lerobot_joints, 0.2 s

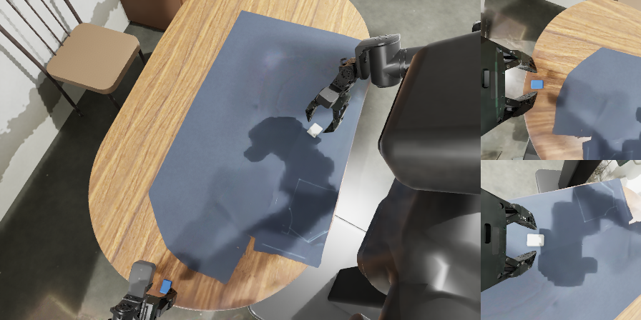R joints 30 -53 4 -100 13 8 52, 223 -371 32, 7 33 -94, 98 -21 0, 61. L joints -10 48 -28 -82 -11 19 -58, 385 337 31, 10 -33 -94, -96 -30 0, 53. Camera 187 222 986, 20 -33 -92, -86 -51 0
{"right_j1.pos": 29.8, "right_j2.pos": -53.3, "right_j3.pos": 3.9, "right_j4.pos": -99.6, "right_j5.pos": 13.0, "right_j6.pos": 8.1, "right_j7.pos": 51.8, "right_grip.pos": 64, "left_j1.pos": -10.2, "left_j2.pos": 48.3, "left_j3.pos": -28.0, "left_j4.pos": -82.1, "left_j5.pos": -10.8, "left_j6.pos": 18.9, "left_j7.pos": -58.1, "left_grip.pos": 56}

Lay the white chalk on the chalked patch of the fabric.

{"right_j1.pos": 29.8, "right_j2.pos": -53.3, "right_j3.pos": 3.9, "right_j4.pos": -99.6, "right_j5.pos": 13.0, "right_j6.pos": 8.1, "right_j7.pos": 51.8, "right_grip.pos": 65, "left_j1.pos": -9.4, "left_j2.pos": 48.6, "left_j3.pos": -27.7, "left_j4.pos": -82.6, "left_j5.pos": -10.6, "left_j6.pos": 19.0, "left_j7.pos": -58.0, "left_grip.pos": 56}
